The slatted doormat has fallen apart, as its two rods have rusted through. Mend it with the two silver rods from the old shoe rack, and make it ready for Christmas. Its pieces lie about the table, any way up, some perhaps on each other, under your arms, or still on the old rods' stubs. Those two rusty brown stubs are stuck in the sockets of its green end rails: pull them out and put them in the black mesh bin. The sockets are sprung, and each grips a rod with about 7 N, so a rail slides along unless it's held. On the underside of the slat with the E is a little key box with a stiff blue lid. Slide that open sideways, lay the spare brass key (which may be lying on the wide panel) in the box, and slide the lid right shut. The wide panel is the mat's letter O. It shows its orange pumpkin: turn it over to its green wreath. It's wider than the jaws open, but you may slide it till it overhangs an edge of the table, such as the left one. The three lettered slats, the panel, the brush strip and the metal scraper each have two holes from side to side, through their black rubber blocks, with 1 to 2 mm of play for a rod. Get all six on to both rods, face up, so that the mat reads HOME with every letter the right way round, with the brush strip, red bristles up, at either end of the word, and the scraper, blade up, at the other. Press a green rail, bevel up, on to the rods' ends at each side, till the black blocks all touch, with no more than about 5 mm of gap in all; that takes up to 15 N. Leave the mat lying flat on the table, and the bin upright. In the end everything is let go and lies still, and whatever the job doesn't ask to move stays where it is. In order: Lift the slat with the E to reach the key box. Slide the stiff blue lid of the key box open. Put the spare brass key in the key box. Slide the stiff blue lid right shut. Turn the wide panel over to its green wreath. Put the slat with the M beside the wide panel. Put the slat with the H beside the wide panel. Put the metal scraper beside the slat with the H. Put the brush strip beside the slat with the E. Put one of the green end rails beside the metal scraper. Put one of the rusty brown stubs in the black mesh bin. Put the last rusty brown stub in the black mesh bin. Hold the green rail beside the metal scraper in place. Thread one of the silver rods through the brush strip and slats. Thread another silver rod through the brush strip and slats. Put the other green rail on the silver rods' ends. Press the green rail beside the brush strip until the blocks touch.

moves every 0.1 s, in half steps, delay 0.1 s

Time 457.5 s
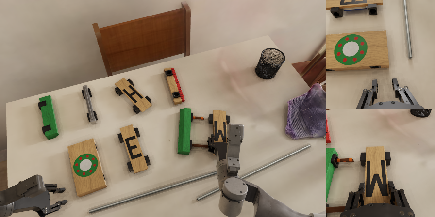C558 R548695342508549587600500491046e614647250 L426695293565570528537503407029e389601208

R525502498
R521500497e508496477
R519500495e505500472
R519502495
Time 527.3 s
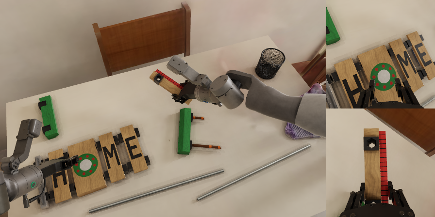C558 R512681380455571554557476579041e604606301 L432676316525578557596471498039e389596209

R492492488511480498490 L519488520499508492500
R495494493506486499490 L512492514499506496500
R493492493506486499490 L512492514499506496500
R492490490511482498490 L517490517499508492500
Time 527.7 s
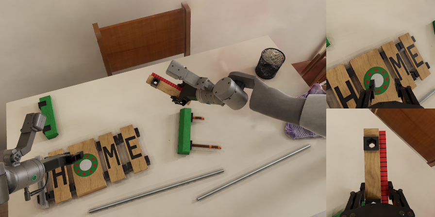C558 R510680378449569552546471584041e606605300 L436674318532577555594466493039e389596212

R492492486511478498490 L519488520499510492500
R495494491506486499490 L510494512499506496500
R495492495507488497490 L512492514501506496500
R490490490509480497490 L518490515499510492500
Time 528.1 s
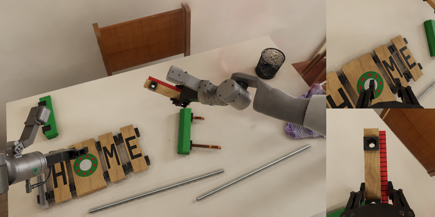C558 R509679375444567549535465587041e607604300 L440673321539576552591461488039e390596216

R490490488511478498490 L519490520499510492500
R497494495506488499490 L509494516501506496500
R497494493506486499490 L512494512499506496500
R493492491511480498490 L516492515497508493500
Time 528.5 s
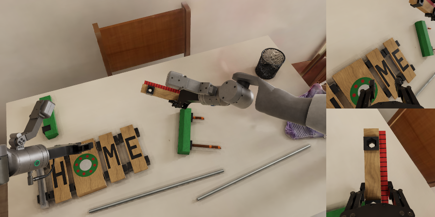C558 R507678373439565546524461589041e608603300 L443671324545574550589457483039e390596220

R495492491511480498490 L519488520499510492500
R497494495506488499490 L510492514501506496500
R498494498507488497490 L510494512499506496500
R493492493509482497490 L518492515499508494500
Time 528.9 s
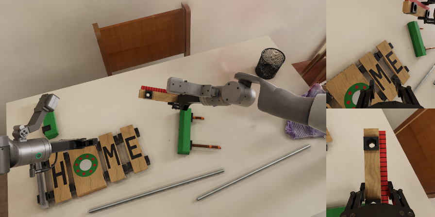C558 R505677370434563540511455588041e608602299 L447669327552572545585452478039e392596225

R493490491511480498490 L519490520499510492500
R497494495509486497490 L512494512499506494500
R498494498507488497490 L510496514499506496500
R495492493509482497490 L516492515499508494500
